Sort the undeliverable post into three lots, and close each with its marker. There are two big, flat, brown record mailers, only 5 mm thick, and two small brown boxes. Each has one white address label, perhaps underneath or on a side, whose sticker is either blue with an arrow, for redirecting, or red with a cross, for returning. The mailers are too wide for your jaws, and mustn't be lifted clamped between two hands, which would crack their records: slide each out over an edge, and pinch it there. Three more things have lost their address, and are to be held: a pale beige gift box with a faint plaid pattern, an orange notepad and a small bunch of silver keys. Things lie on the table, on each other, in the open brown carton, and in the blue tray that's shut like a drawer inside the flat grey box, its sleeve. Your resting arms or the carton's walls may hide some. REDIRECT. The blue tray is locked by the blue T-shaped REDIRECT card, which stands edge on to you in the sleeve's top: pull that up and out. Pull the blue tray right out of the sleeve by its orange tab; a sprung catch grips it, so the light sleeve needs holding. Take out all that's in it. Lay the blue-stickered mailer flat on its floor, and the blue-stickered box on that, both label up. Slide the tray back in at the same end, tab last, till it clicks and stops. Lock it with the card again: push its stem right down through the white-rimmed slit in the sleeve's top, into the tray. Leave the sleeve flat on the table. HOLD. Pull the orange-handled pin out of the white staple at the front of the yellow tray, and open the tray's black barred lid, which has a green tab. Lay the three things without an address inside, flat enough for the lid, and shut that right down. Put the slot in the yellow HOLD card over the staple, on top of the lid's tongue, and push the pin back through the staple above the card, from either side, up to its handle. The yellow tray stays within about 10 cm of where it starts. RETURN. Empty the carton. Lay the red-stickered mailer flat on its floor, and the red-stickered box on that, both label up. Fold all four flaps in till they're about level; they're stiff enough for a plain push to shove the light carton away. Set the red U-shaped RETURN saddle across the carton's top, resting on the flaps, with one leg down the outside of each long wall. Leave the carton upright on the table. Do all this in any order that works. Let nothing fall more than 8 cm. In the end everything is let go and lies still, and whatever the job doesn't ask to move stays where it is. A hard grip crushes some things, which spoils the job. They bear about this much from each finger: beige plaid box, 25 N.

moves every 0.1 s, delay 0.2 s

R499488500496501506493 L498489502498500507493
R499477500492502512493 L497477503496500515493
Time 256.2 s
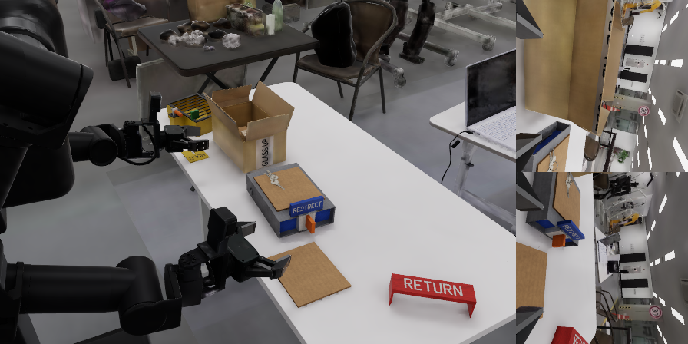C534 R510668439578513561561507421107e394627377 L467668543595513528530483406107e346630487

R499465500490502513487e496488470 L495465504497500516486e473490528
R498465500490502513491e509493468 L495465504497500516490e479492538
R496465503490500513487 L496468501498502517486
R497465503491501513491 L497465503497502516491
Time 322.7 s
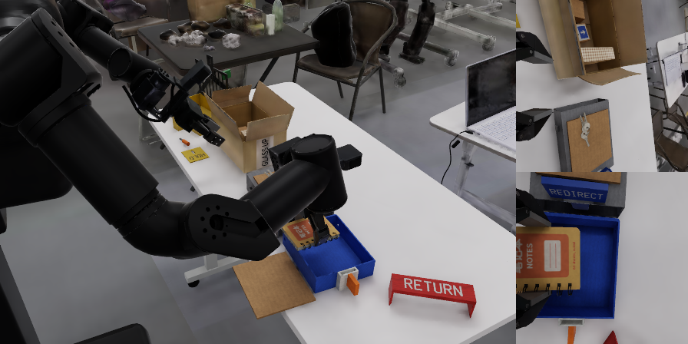C534 R525674448516598507543500410077e476613380 L474657524569570518526500403059e372595565

R476501503499501499490
R469500509499502499490
R463501512500502501490
R464501515501502501490e495501494
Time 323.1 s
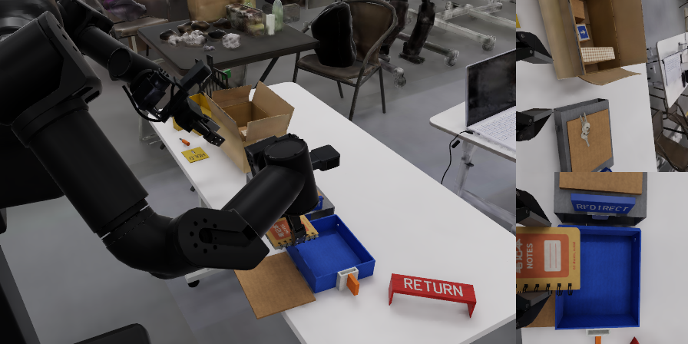C534 R512674450517598506539499408077e471615374 L474657524569570518526500403059e372595565

R466500517501502500490e500499496
R469499517500501500490
R472500522500502500490
R473501527500503500490
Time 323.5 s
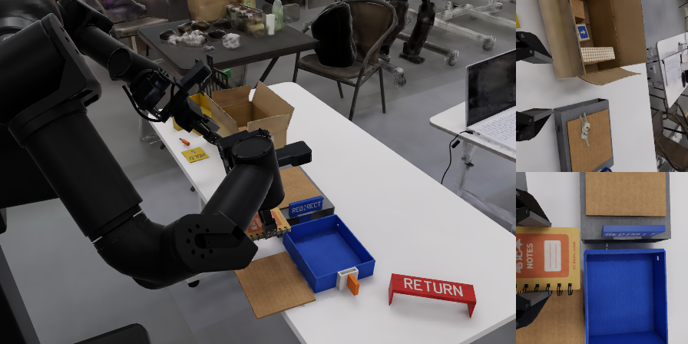C534 R499674456516598506535500406077e469617374 L474657524569570518526500403059e372595565

R474500529500502500490e518491515
R481503531500502499490
R487507532500502499490
R488509530
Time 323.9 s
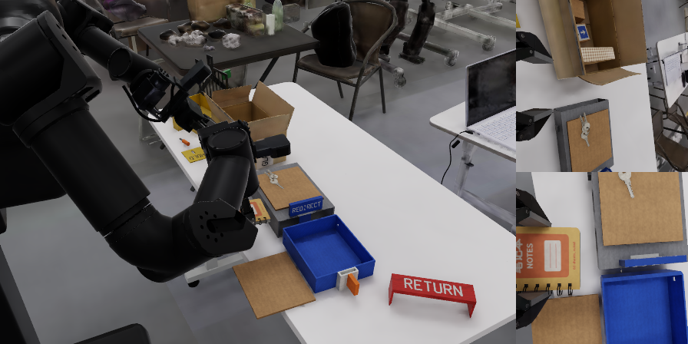C534 R490675467517598506530500405077e470618380 L474657524569570518526500403059e372595565

R494505517e508496516
R498507513500501500490e510493512
R503509512
R501509513
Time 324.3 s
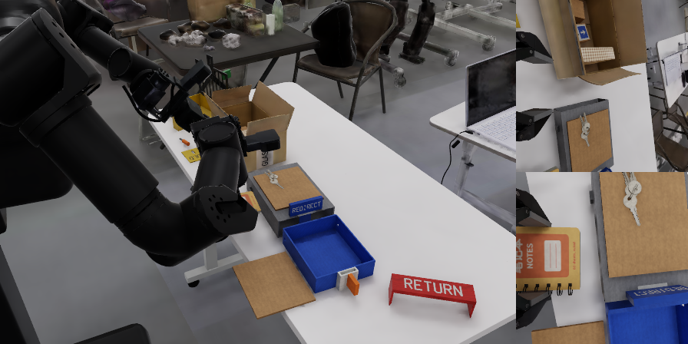C534 R487678475516599505528501404077e472618388 L474657524569570518526500403059e372595565

R500507511500501500490
R500506509e507494510
R500505508e510492508
R502503506
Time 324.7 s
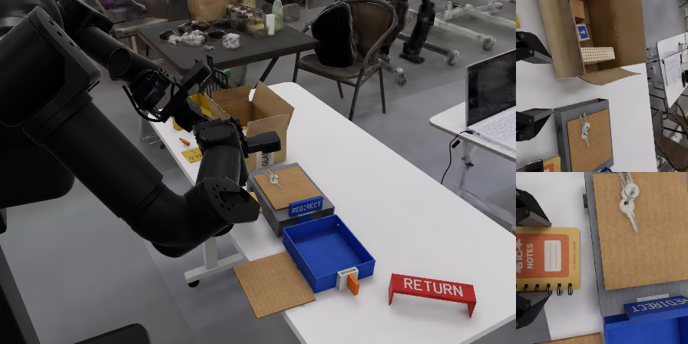C534 R486682480516599505526501403077e473618392 L474657524569570518526500403059e372595565

R501504506
R500504507
R501503506e507493507
R501501504e508493505
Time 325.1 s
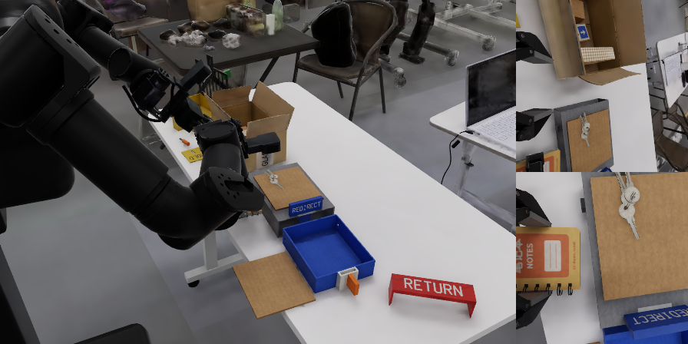C534 R487683482516599505526500404077e475616395 L474657524569570518526500403059e372595565

R502500501
hold
hold
hold
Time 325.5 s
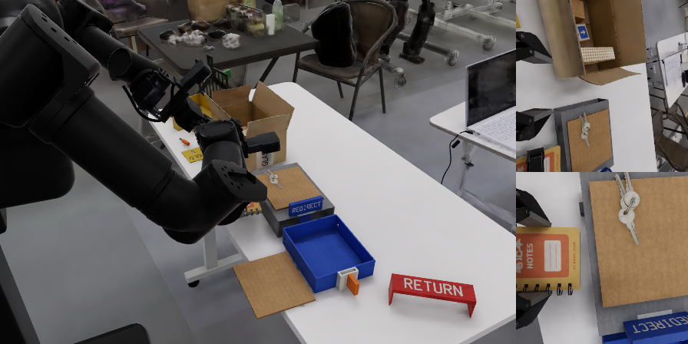C534 R486684483516599505527500404077e476615396 L474657524569570518526500403059e372595565

hold
R501507500
R501513500500501500490
R500514499
R499512500
R499509500e504496504
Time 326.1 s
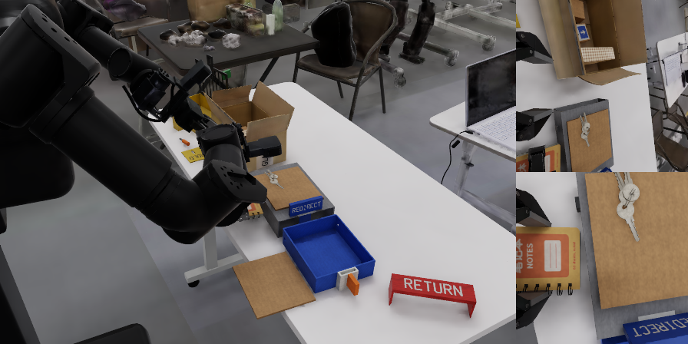C534 R487688483517598505526500403077e476615397 L474657524569570518526500403059e372595565

R499508501e506494504
R501504501
R501504500
R499506501
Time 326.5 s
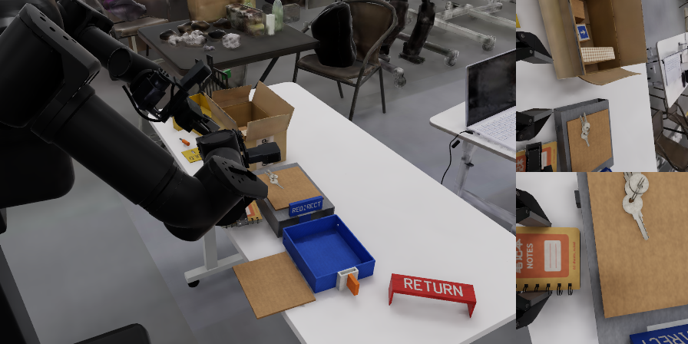C534 R487691483517599505526500403077e477614398 L474657524569570518526500403059e372595565

R499507500
R499505500500500500524
R498502500500500501524e503497502
R498500501500500501519e503497502
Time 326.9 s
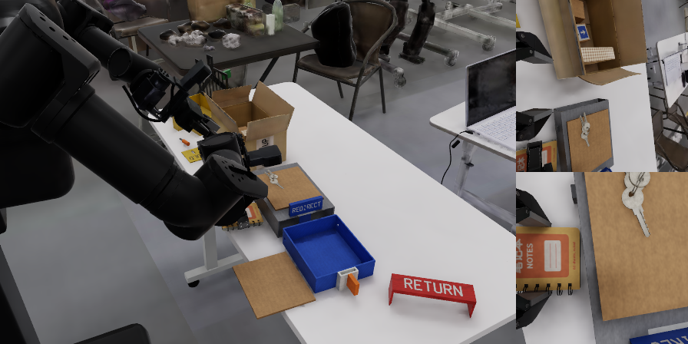C534 R488693483517598505525500403080e477614398 L474657524569570518526500403059e372595565

R501499501500500499506
hold
hold
hold
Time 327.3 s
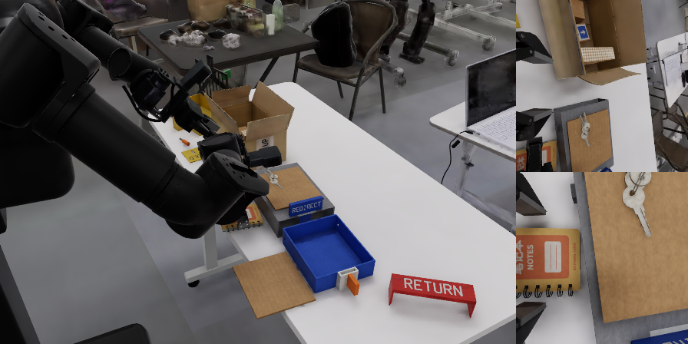C534 R488693483517598505525501403100e477613399 L474657524569570518526500403059e372595565

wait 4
R497486499
R495471499
R494465495501496498500
R493465489501493495500
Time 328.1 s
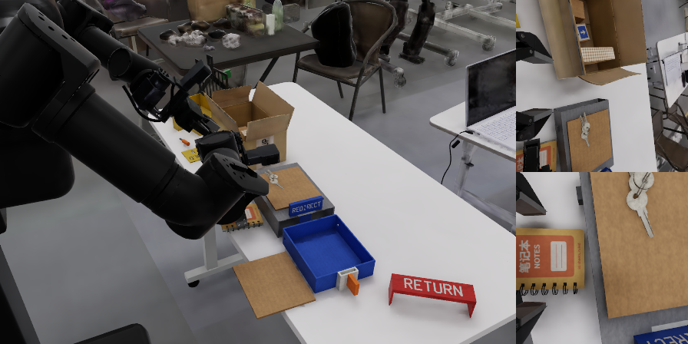C534 R485688483516599504525500403100e478613397 L474657524569570518526500403059e372595565

R495479491500495496500
R493486487501492493493e511487486
R491486477501487489493e512483477
R489485470500484487489
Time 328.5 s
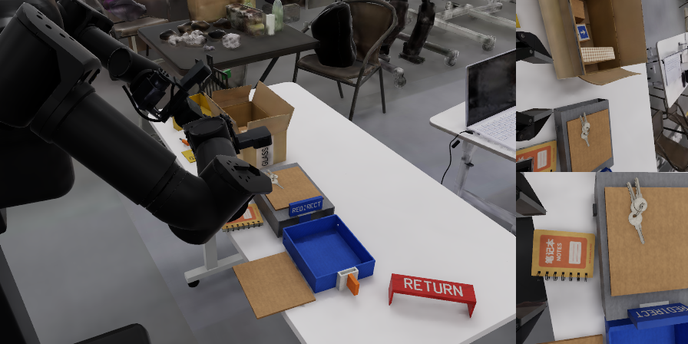C534 R483678479523597506534498406099e481610390 L474657524569570518526500403059e372595565

R488487470500484487493
R489491473500484488491
R491494476500485488494
R494496480500486489491 L503507487500500501507
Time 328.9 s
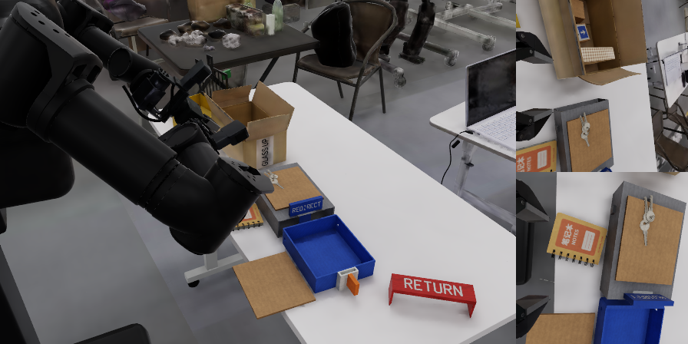C534 R478673467539591514553490416087e483605380 L474657524569570518526500403059e373596564

R494498483500486490493e502489484 L506515474500500502507
R497499488500490492500e503491489 L506515472499501502506
R497500489500491493494 L505516473499501502516
R498499489500490492495 L507517472499500502515
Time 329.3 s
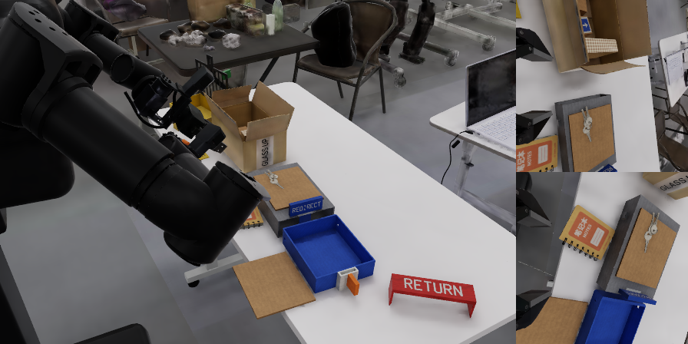C534 R477672460549584522565482427078e483602373 L475661517567572518526500403066e377601561

R497500487500490492500 L506519468499500502511
R497500486500489492493 L506519469500500501517
R496500485500489492494 L506520467499501502514
R497500486500490493500 L505517470499501502510
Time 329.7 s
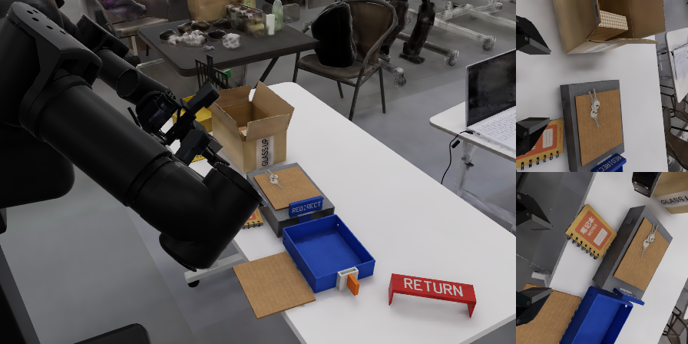C534 R476671456555578531573474437072e483599368 L478667507566573519526501404083e384609555

R497501487499490493494 L506516471499500502511e511521477
R498501486499490491494 L507518469499500502509e511522473
R497501487500490492500e491496481 L507518469499500502507
R497501485500489492493e489495478 L507518470
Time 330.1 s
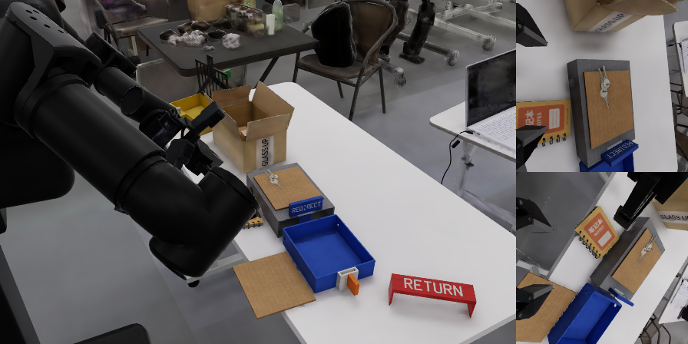C534 R475671451559570539577464448063e481596361 L481674494564575517526500403099e389617546

R498501484500489491494 L506519468500501502500
R497502486499491493500 L504515473
R497502485499490492494 L502507487
R499500484500487489495 L500502497
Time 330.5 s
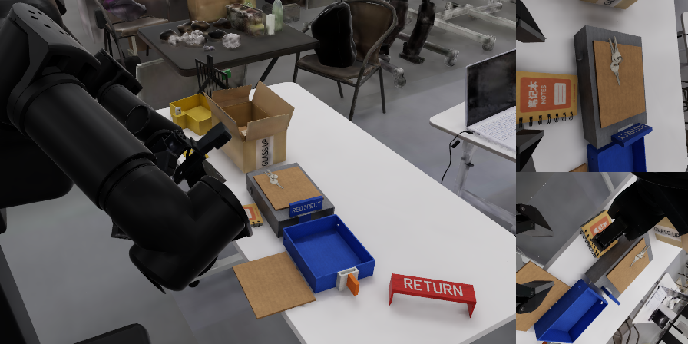C534 R474671446560563549580455460057e478594354 L483681483562576516525500403101e394623538

R500502478495492486492
R502502477491499484494
R501501482491501483492
R501501483492501483495 Le497503496
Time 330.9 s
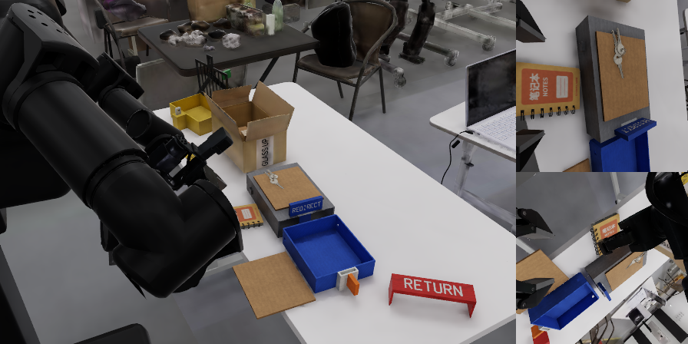C534 R475670438567553552572437471048e475593350 L484681483562577517525500403101e394624536

R502502483492501482492e486518499 Le496504496
R503503483492501482495e482519496
R504504483492502483492
R505505485491502483495
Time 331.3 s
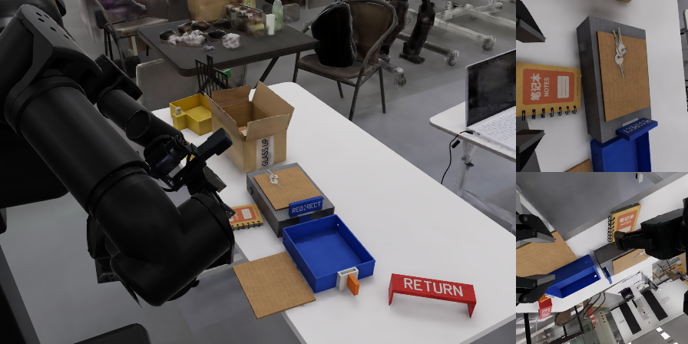C534 R476670431580538546552417478040e472599352 L483681483562577517525501403101e394624535

R507506488491501483493
R508508487492502483495
R509512487492502484500
R509514488492502486500
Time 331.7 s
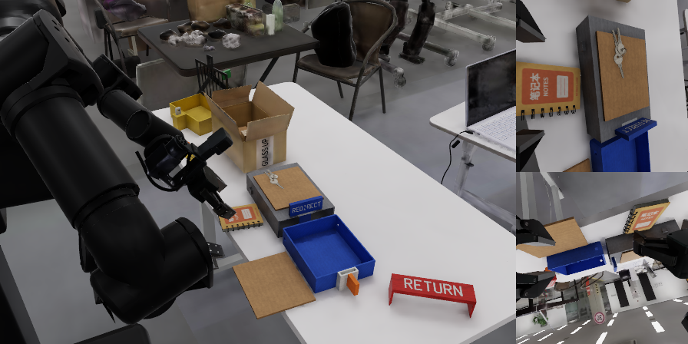C534 R480671426589521541528405488032e464606351 L483681483562577517525501403101e394625535

R508511491494502489500
R507509494496501492500
R506508496497501493500
R506507497497501494500e485508500
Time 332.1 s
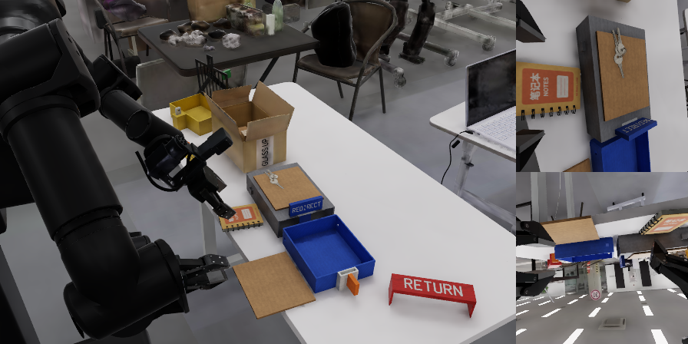C534 R483675423592510538512401495031e457612351 L483681483562577517525501403101e394625535

R505506497497501495500e485508499
R505507496497501496500
R506507497498501495500
R505506498498501495500
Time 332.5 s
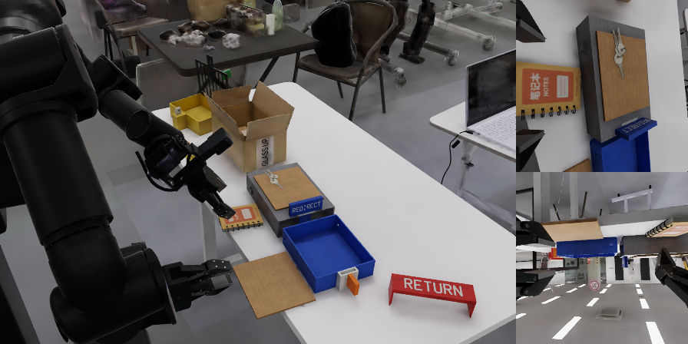C534 R485678422593504537504400499031e452615351 L483681483562577517525501403101e394625535

R503503499499500497500e489504499
R502501499e491502496
R500502497
R501501498
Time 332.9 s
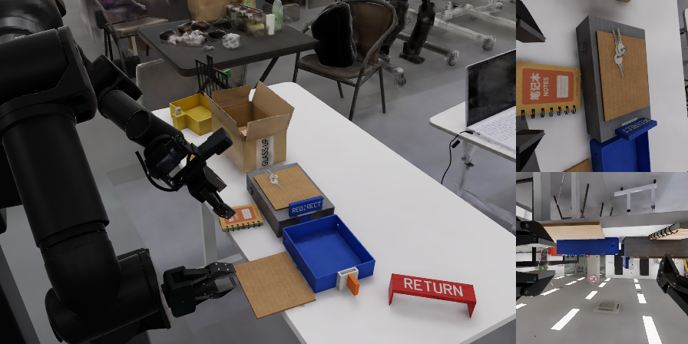C534 R486679422593500538500400500031e450617352 L483681483562577517525501403101e394625535

R502500499
R502500499
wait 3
L509507501
L517512501
L517512503
L514509504
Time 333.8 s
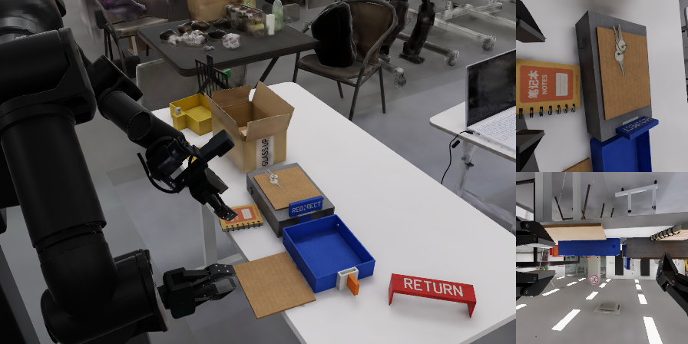C534 R486679422593500537500400500031e450617351 L486684482562577516525500403101e395625534

L511509505
L509508504
L508506504
L507505503
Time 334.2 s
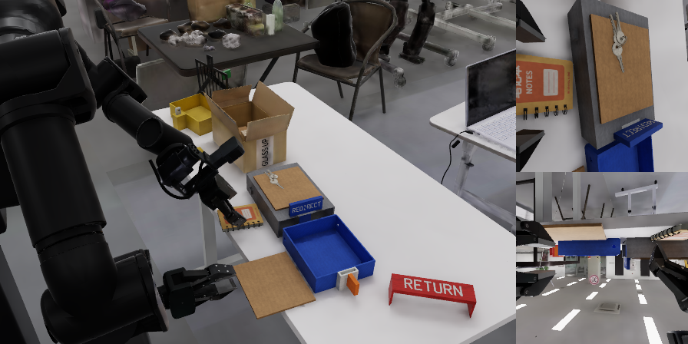C534 R486679422593500537500400500031e450617351 L490688483562577516525500403101e398625532

L506504503
L505504503
L506505503
L505504502
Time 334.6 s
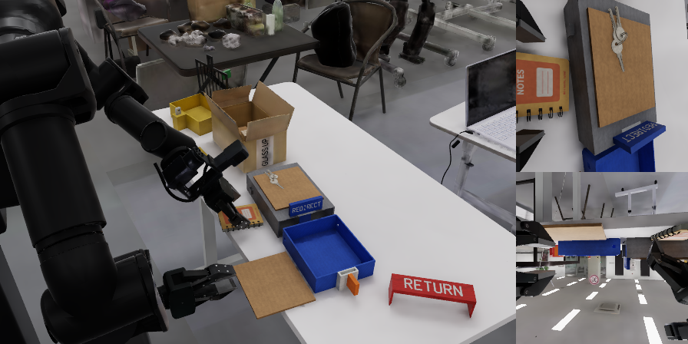C534 R486679422593500537500400500031e450617351 L492690483562577516525500403101e399626531

L503502502
L501500502
L501499502500500500460
L501500502500500500460
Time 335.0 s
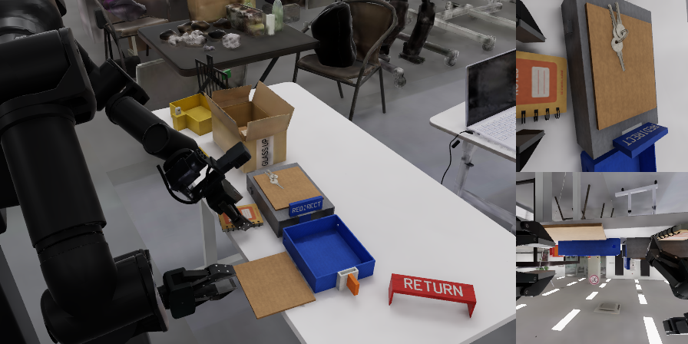C534 R486679422593500537500400500031e450617351 L493691484562577516525500403101e400626530

L501500501500500500466
L500500501500500500483
L500500501500500500483
L500500501500500500483
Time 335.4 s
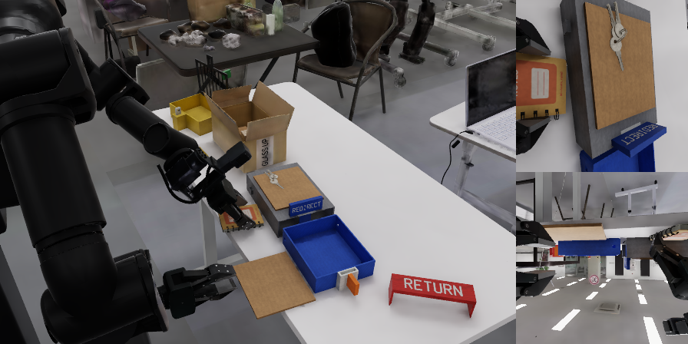C534 R486679422593500537500400500031e450617351 L494691484562577516525500403077e400625530

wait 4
L498489500
L496478499
L496463498
L496455498
L495452507
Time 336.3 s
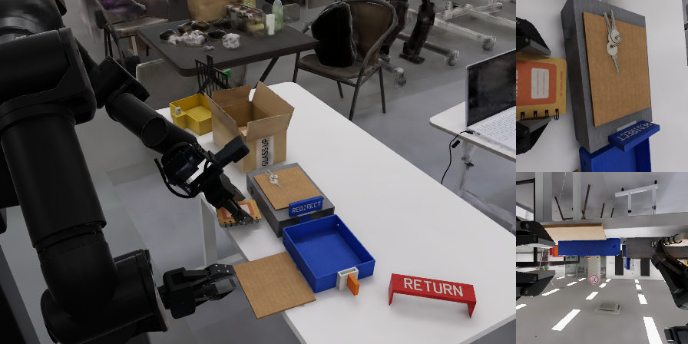C534 R486679422593500537500400500031e450617351 L491683483561577516525501403077e399624533

L494452516500498499490
L494452528500497499490e490490520
L494452531500497499490e488488521
L493454537500496499490
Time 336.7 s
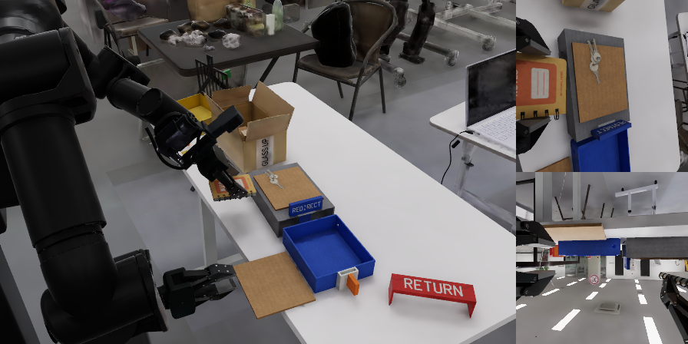C534 R486679422593500537500400500031e450617351 L488665489561577517526500403077e397620540

L492456535500497498490
L493466537501497498490
L493478535501497499490
L493485532501496500490
